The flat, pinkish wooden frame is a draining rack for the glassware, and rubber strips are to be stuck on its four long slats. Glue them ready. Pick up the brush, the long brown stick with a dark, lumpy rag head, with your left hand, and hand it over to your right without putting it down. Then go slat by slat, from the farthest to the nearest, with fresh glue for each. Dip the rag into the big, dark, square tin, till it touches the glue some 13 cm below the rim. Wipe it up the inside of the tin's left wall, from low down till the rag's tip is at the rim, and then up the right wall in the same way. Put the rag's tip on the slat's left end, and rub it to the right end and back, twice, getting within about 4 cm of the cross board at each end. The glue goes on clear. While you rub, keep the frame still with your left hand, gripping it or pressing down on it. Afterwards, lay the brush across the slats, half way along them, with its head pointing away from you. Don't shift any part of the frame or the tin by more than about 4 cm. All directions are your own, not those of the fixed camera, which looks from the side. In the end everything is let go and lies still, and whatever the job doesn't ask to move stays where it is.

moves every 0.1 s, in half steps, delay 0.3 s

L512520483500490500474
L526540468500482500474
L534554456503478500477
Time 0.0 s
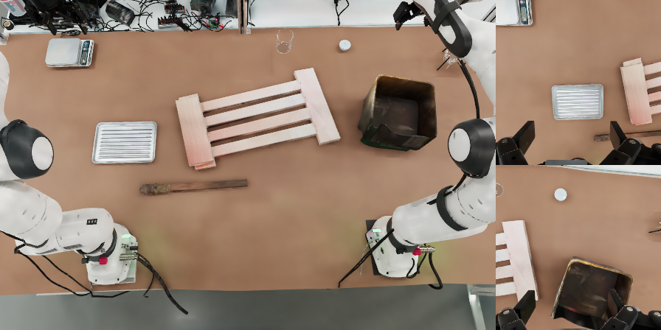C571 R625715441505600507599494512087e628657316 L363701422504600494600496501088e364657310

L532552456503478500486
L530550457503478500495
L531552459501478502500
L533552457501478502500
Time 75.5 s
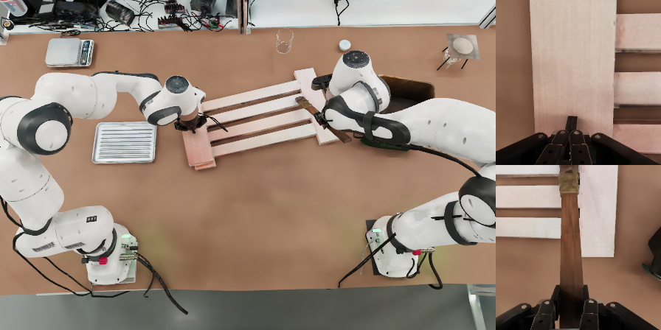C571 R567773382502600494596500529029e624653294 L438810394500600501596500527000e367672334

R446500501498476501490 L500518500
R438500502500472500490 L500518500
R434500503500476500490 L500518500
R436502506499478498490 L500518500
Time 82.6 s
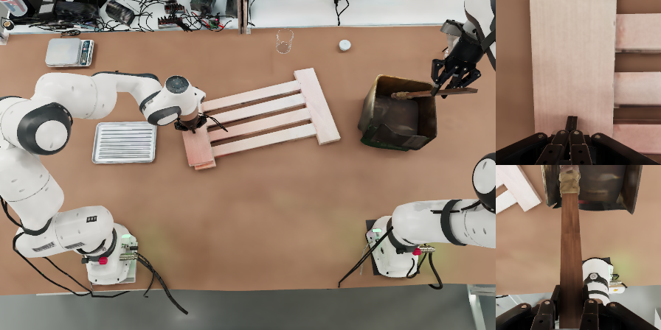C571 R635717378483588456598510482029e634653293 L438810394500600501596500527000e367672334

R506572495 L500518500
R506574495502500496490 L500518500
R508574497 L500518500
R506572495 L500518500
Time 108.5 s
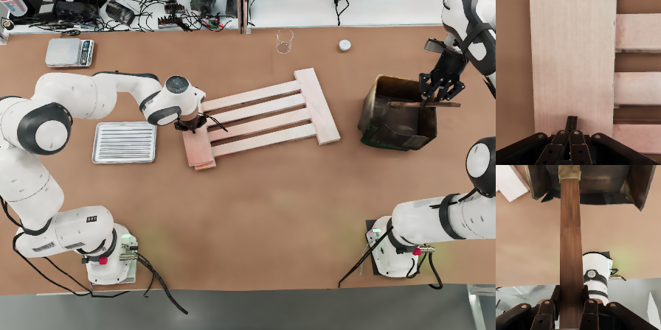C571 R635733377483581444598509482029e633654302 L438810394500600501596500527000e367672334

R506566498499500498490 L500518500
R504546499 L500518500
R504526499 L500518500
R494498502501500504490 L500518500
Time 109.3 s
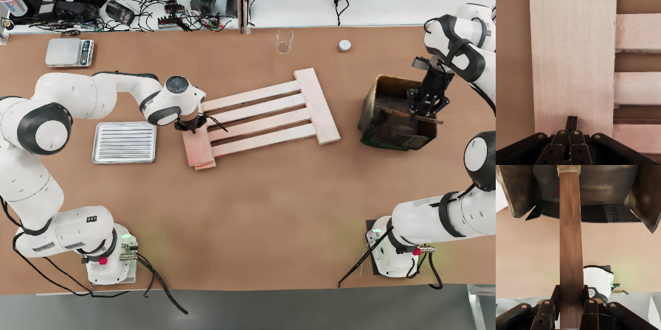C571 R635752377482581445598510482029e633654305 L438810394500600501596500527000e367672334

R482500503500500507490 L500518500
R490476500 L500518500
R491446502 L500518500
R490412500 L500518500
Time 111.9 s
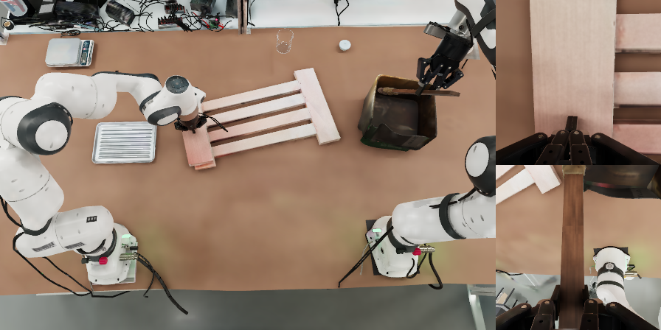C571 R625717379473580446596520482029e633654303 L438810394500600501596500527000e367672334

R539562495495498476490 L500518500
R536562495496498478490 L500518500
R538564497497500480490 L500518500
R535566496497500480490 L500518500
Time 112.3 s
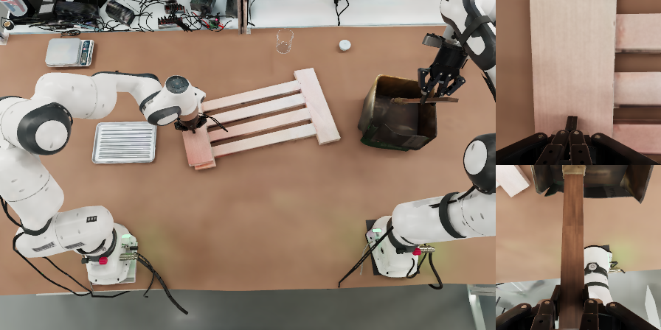C571 R633727377486580441598504482029e633654304 L438810394500600501596500527000e367672334

R535564496497500480490 L500518500
R538564497495498481490 L500518500
R527546499497498487490 L500518500
R522524499500500493490 L500518500
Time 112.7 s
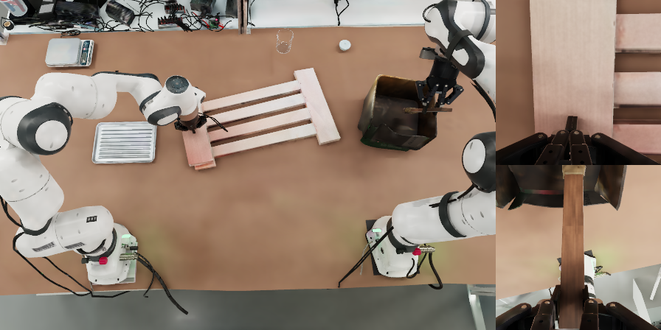C571 R641739375498579439598489482029e632654306 L438810394500600501596500527000e367672334

R523508500501500494490 L500518500
R523484497 L500518500
R516464498 L500518500
R514426499 L500518500
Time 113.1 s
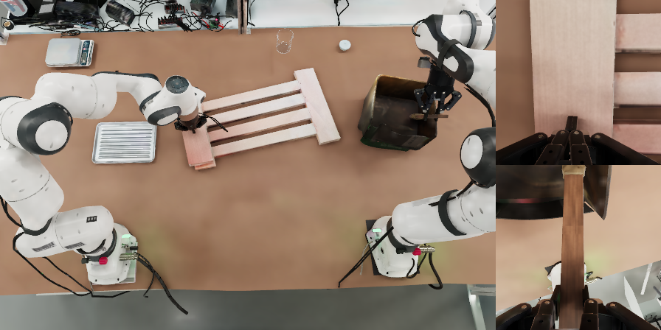C571 R647747375505578437596480483029e632655308 L438810394500600501596500527000e367672334

R513406497 L500518500
R513402497 L500518500
R512410499 L500518500
R513422500 L500518500
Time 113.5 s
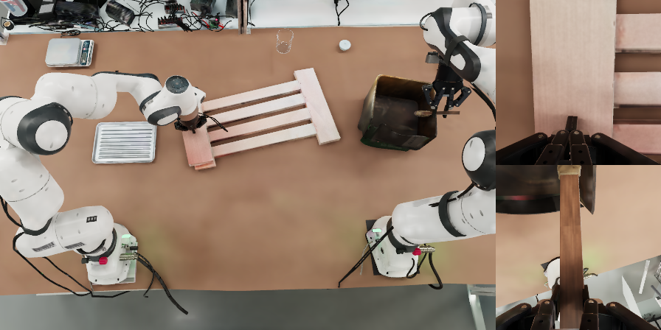C571 R650738374506578438596479483029e633654306 L438810394500600501596500527000e367672334

R516430501 L500518500
R507436500502498509490 L500518500
R496438501505494519490 L500518500
R464458502505486519490 L500518500
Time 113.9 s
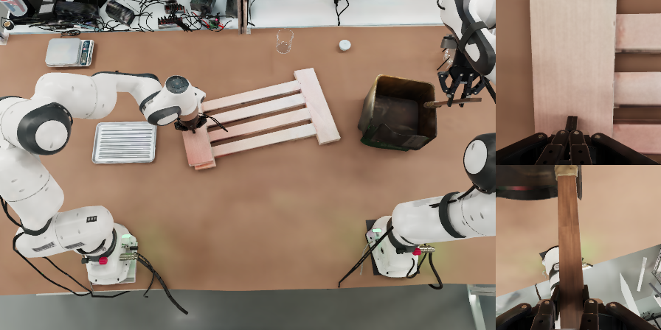C571 R652720374506578438596479483029e633654304 L438810394500600501596500527000e367672334

R440478503505478514490 L500518500
R430494503504476509490 L500518500
R436502506506478508490 L500518500
R441508505506480508490 L500518500
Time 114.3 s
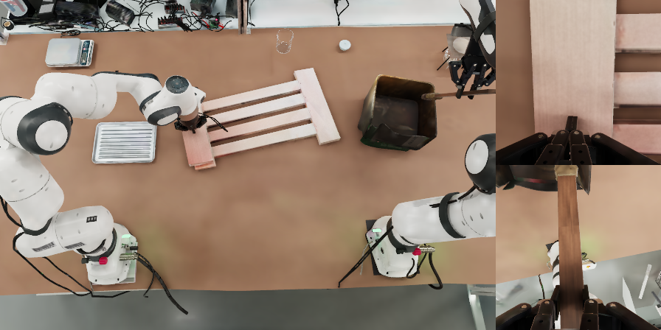C571 R648709374501580440599490489029e633654303 L438810394500600501596500527000e367672334

R430514508506478505490 L500518500
R426518501505478504490 L500518500
R430518498504480505490 L500518500
R434520493504480505490 L500518500
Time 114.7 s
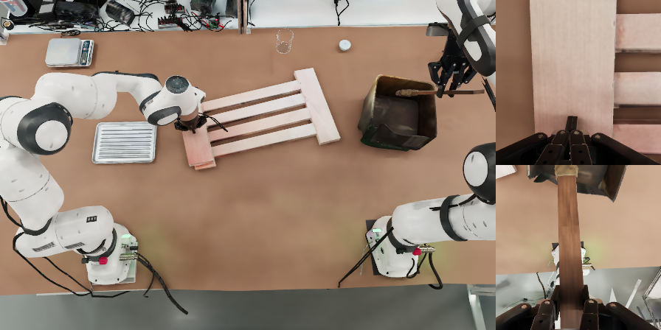C571 R637709374506582443600496503029e631653300 L438810394500600501596500527000e367672334

R432522494505480504490 L500518500
R433524488505482504490 L500518500
R435526487505482504490 L500518500
R435526487505484504490 L500518500
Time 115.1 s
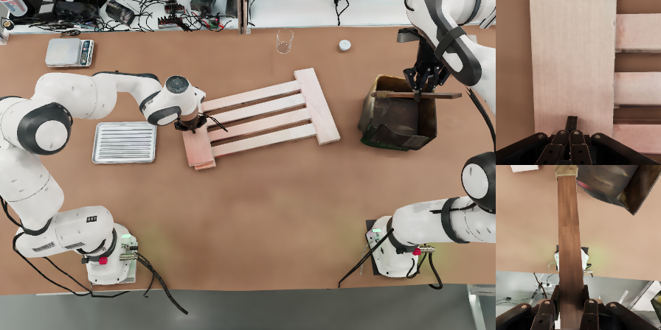C571 R620713374513584447598498521029e629653297 L438810394500600501596500527000e367672334

R433526485504484502490 L500518500
R434526483502484503490 L500518500
R435528484502484503490 L500518500
R435528484505484504490 L500518500
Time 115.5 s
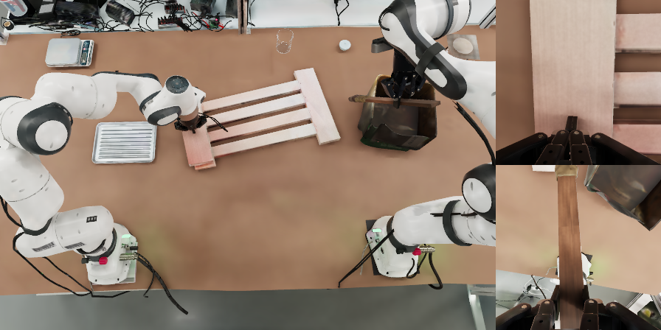C571 R606718371518586452594499533029e628653294 L438810394500600501596500527000e367672334

R435528481504484502490 L500518500
R436528478504486502490 L500518500
R435530481504486502490 L500518500
R436530486504486502490 L500518500
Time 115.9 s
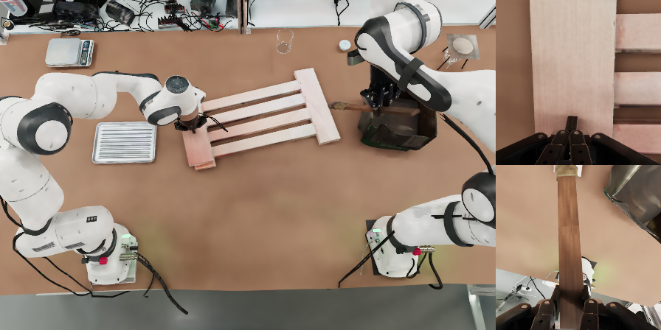C571 R593723367522587456589500545029e626653293 L438810394500600501596500527000e367672334

R435530484504486502490 L500518500
R433530485502486503490 L500518500
R433530485502486503490 L500518500
R433530485502486503490 L500518500
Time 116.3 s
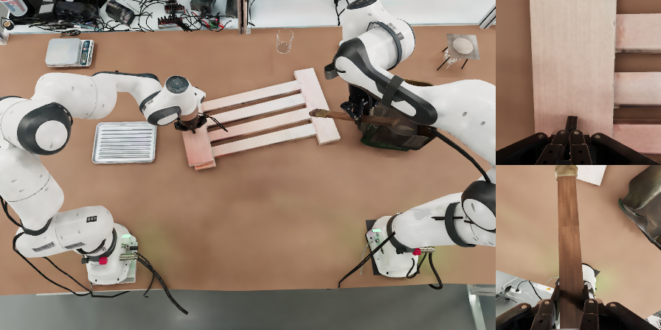C571 R580729363526589461584499554029e625653292 L438810394500600501596500527000e367672334

R433530488502484503490 L500518500
R433530488502484503490 L500518500
R432528489502486503490 L500518500
R433528491504486502490 L500518500
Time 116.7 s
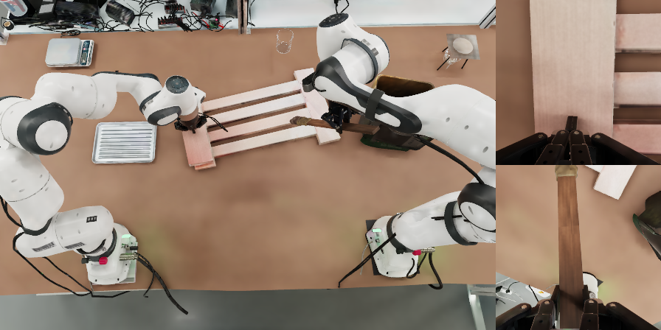C571 R567735360528590466577500563029e622653294 L438810394500600501596500527000e367672334

R434528493504486502490 L500518500
R432528494502484503490 L500518500
R432528494502484503490 L500518500
R434528495501486502490 L500518500
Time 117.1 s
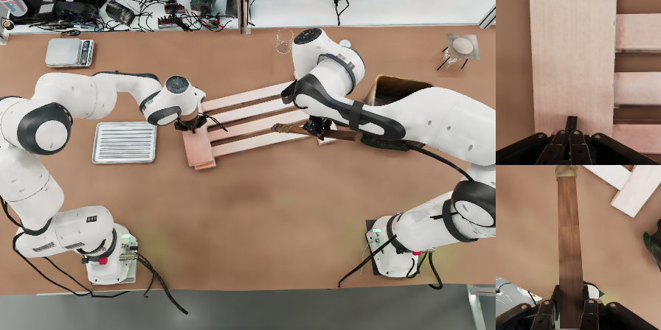C571 R555740357529591470571500570029e619654297 L438810394500600501596500527000e367672334

R431528495502486503490 L500518500
R429528496502486503490 L500518500
R432526497502484503490 L500518500
R431530495501484502490 L500518500
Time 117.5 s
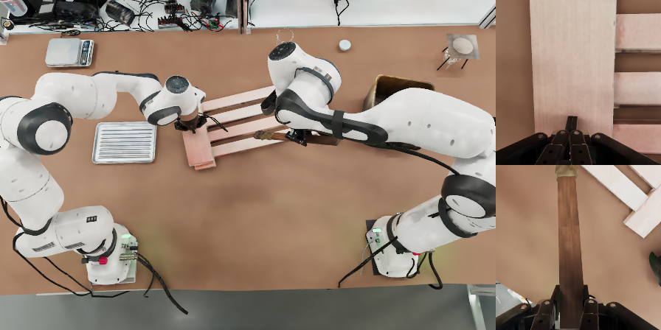C571 R540746355531592476562500579029e613656303 L438810394500600501596500527000e367672334

R430534498502486503490 L500518500
R434534500502488503490 L500518500
R448538502501488502490 L500518500
R464538502500492500490 L500518500
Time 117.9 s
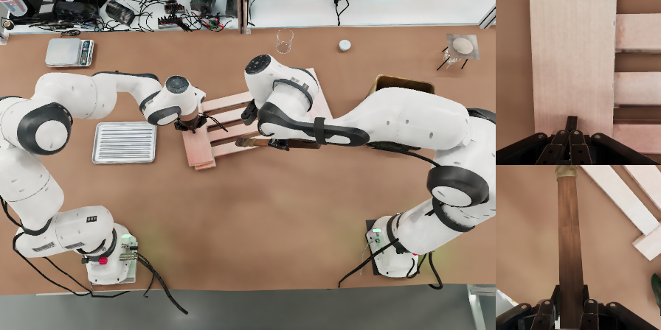C571 R526752353531593480552500585029e606659310 L438810394500600501596500527000e367672334

R472538503501494502490 L500518500
R477530503501494502490 L500518500
R480520500 L500518500
R486518501500496500490 L500518500
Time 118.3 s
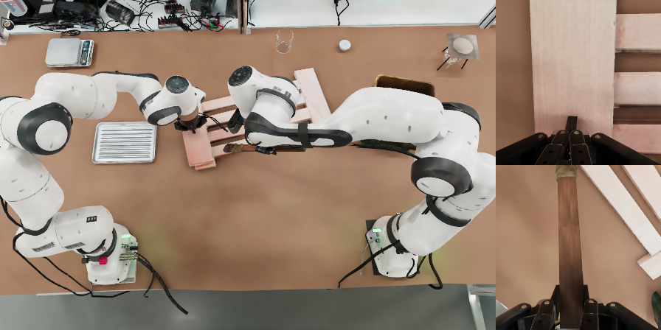C571 R518759353532593483546500589029e600663315 L438810394500600501596500527000e367672334

R488514504 L500518500
R491512502 L500518500
R493512500 L500518500
R491516502500498500490 L500518500
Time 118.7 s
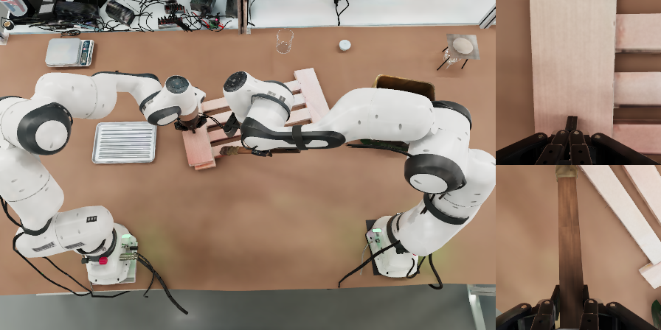C571 R515765354532593484544500590029e597665318 L438810394500600501596500527000e367672334

R491518502 L500518500
R491516502 L500518500
R494510502 L500518500
R496504501 L500518500
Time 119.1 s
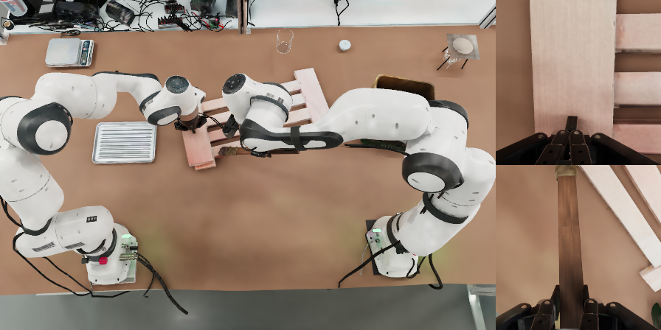C571 R514767354532593485543500590029e596666318 L438810394500600501596500527000e367672334

R496502501 L500518500
R496502501 L500518500
L500518500
L500518500
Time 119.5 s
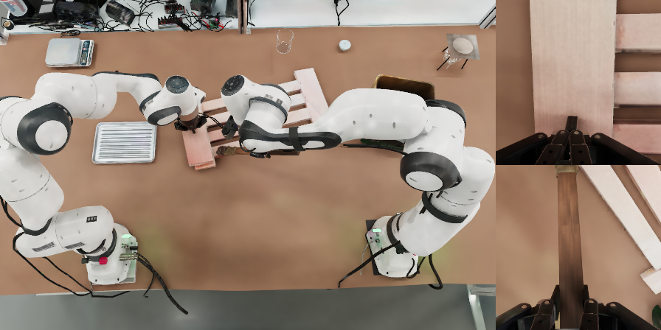C571 R513768354532593485542500591029e596666319 L438810394500600501596500527000e367672334

L500518500
L500518500
L500518500
L500518500
L500518500
L500518500
L500518500
R513498497499504498490 L500518500
R527496492498508497490 L500518500
R555496486498516497490 L500518500
R571496481500520500490 L500518500
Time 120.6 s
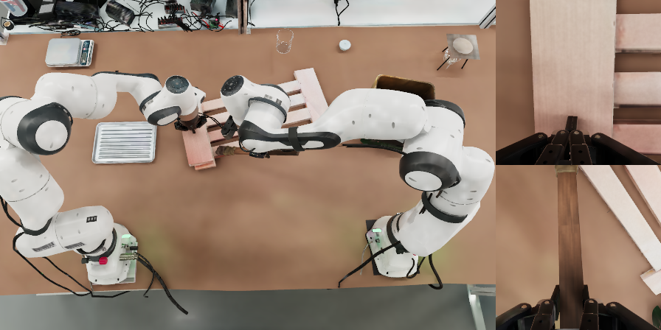C571 R513769354532593485543500590029e596666319 L438810394500600501596500527000e367672334

R569498482501520502490 L500518500
R567500482501522502490 L500518500
R567502482498524501490 L500518500
R567504486500522503490 L500518500
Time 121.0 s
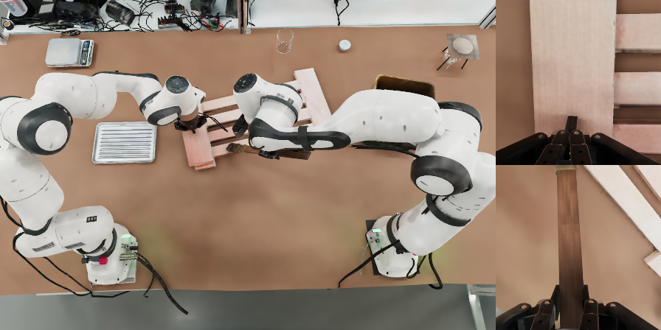C571 R523768352532593480553500585029e601662315 L438810394500600501596500527000e367672334

R567502486501522502490 L500518500
R567500482501524502490 L500518500
R566502485498522501490 L500518500
R569502488500524503490 L500518500
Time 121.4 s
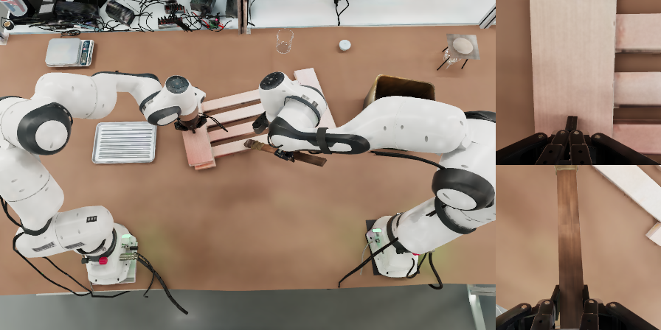C571 R537768349528593476566500575029e610657306 L438810394500600501596500527000e367672334

R569502488500526500490 L500518500
R564502492501524502490 L500518500
R562502493501524502490 L500518500
R566502495501528502490 L500518500
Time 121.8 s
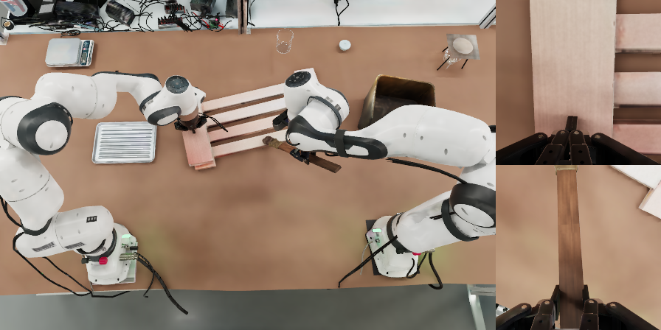C571 R550768347523593471578500562029e617654297 L438810394500600501596500527000e367672334

R559502495500524500490 L500518500
R559502498500524503490 L500518500
R560504500498528501490 L500518500
R558504504500524500490 L500518500
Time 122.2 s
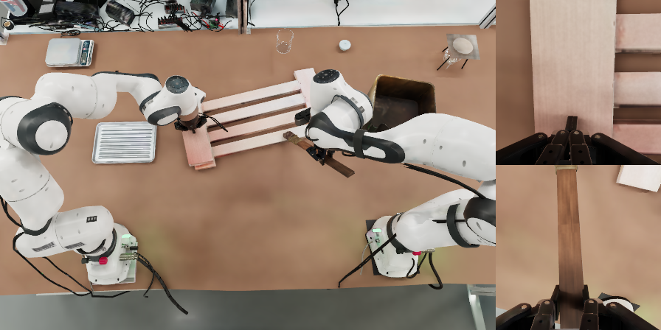C571 R563769346518593468589499546029e624653288 L438810394500600501596500527000e367672334

R538502501501514502490 L500518500
R522502496501512502490 L500518500
R497504492500498500490 L500518500
R467502490500482500490 L500518500
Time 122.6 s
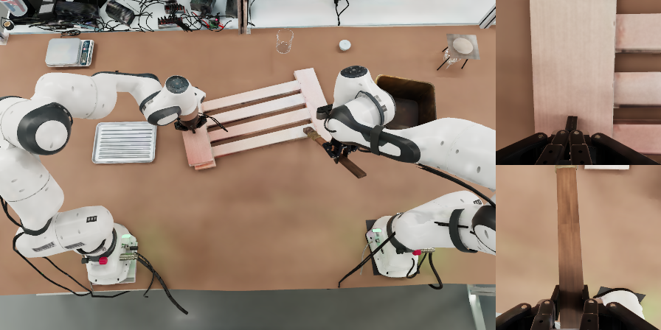C571 R574769347511593465595500531029e628653282 L438810394500600501596500527000e367672334

R432502489502470499490 L500518500
R429502496500470500490 L500518500
R447502500500476500490 L500518500
R446502501499476498490 L500518500
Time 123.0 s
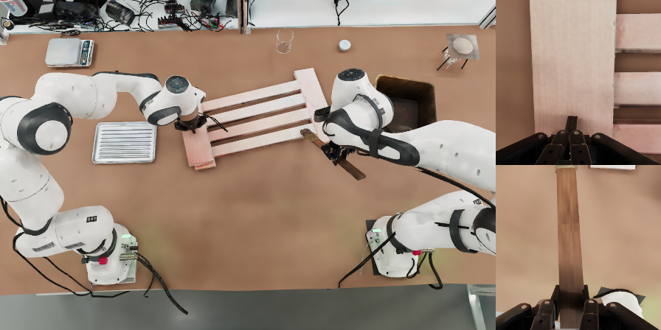C571 R573769345512593465594500534029e628653281 L438810394500600501596500527000e367672334

R441500502500472500490 L500518500
R438500502499476498490 L500518500
R439500506499478498490 L500518500
R440500510499474498490 L500518500
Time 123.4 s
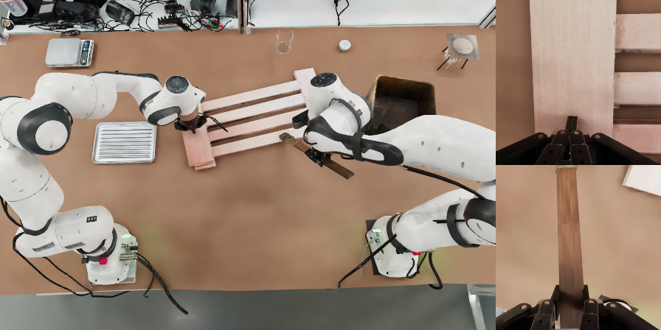C571 R558770345520593470584500554029e622653290 L438810394500600501596500527000e367672334

R433500508500474500490 L500518500
R434500510499476498490 L500518500
R435498514500476500490 L500518500
R431498515499474498490 L500518500
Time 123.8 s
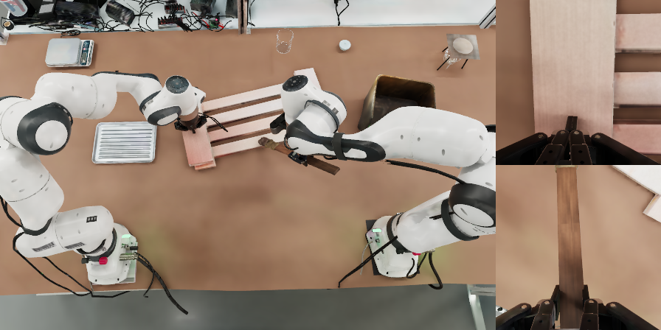C571 R545770346525593474572500569029e615655299 L438810394500600501596500527000e367672334

R433500514499474498490 L500518500
R441498515499478498490 L500518500
R450498513500484500490 L500518500
R463496511500486500490 L500518500
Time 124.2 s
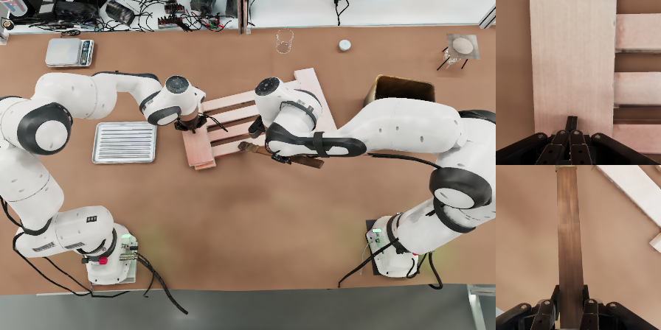C571 R531771349529593479558500581029e607659309 L438810394500600501596500527000e367672334

R476496505499490498490 L500518500
R481498505499494498490 L500518500
R482500506500494500490 L500518500
R481500505500492500490 L500518500
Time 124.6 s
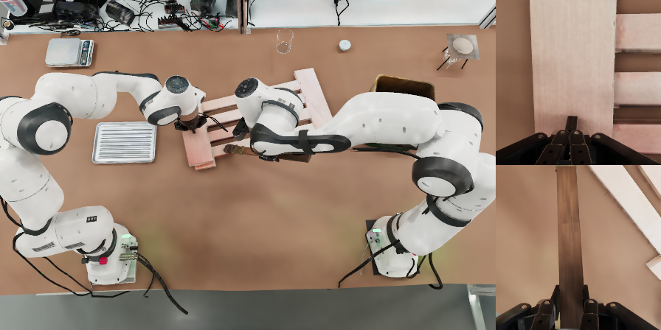C571 R521771351531593482549500587029e601663315 L438810394500600501596500527000e367672334

R486498501499494498490 L500518500
R487498503499496498490 L500518500
R488498504500496500490 L500518500
R487498503500494500490 L500518500
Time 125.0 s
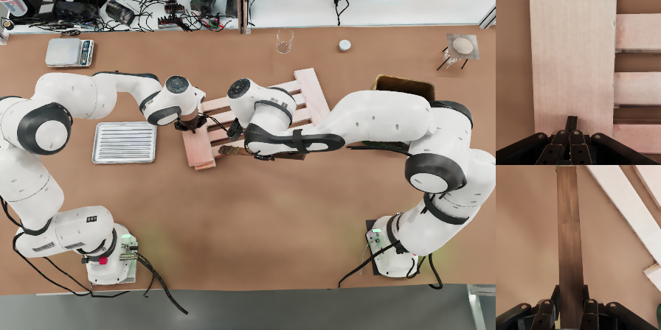C571 R517771352532593484545500590029e598665318 L438810394500600501596500527000e367672334

R490498500 L500518500
R496498501 L500518500
L500518500
L500518500
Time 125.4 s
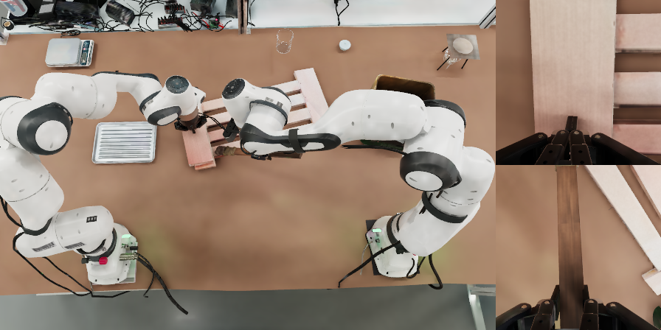C571 R514771353533593485542500591029e596666319 L438810394500600501596500527000e367672334

L500518500
L500518500
L500518500
L500518500
L500518500
L500518500
L500518500
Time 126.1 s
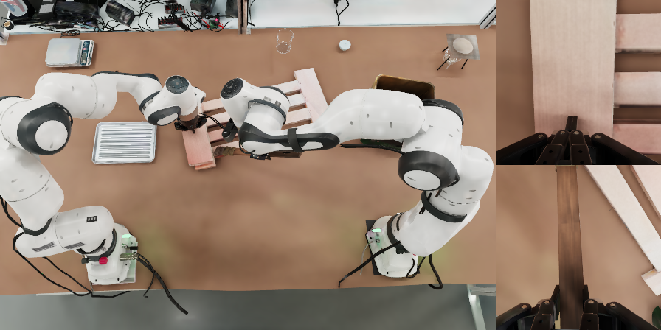C571 R514771353534593485541500591029e596667319 L438810394500600501596500527000e367672334

L500518500
L500518500
L500518500
R515502496500504500490 L500518500
R531502491500508500490 L500518500
R553502484500516500490 L500518500
R564502482501522502490 L500518500
R564504482501522502490 L500518500
R564504482501522502490 L500518500
R564504482500524500490 L500518500
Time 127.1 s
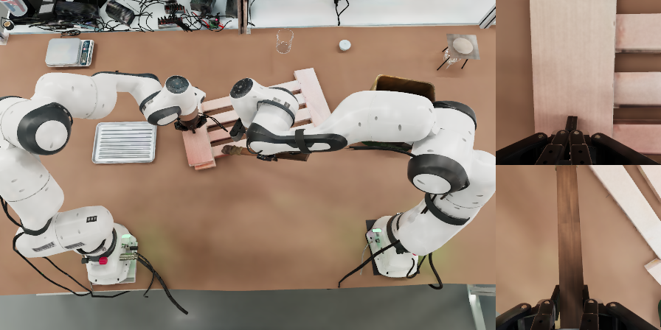C571 R522771351533593482548500588029e600663316 L438810394500600501596500527000e367672334

R561502484500522503490 L500518500
R562502486500524503490 L500518500
R563502484501526502490 L500518500
R563502487500524500490 L500518500
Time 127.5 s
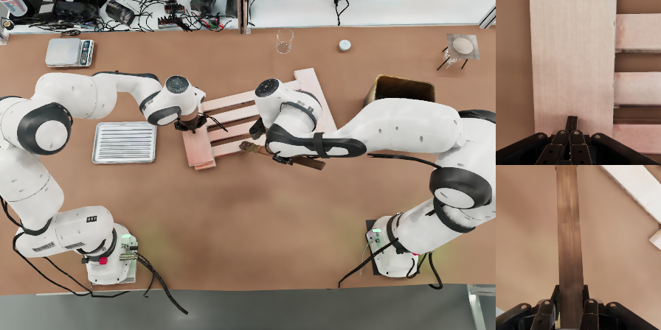C571 R535771348530593477562499578029e609657307 L438810394500600501596500527000e367672334

R562502488500524503490 L500518500
R562502488500528503490 L500518500
R560502492501524502490 L500518500
R558502494500524500490 L500518500
